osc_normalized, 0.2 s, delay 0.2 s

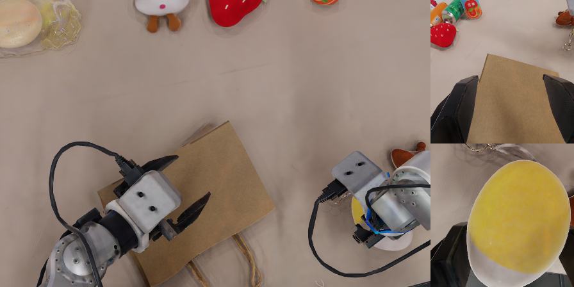R 269 -235 43, 10 -18 -98, 45 -87 20, 64. L 337 25 159, 53 -75 -38, -84 -52 -16, 56. Camera 141 23 817, 34 -6 -94, -17 -99 0

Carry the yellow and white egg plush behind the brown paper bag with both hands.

[0.011, 0.005, 0.017, -0.073, -0.074, 0.194, 0.39, 0.000, 0.000, 0.000, 0.000, 0.000, 0.000, -0.35]
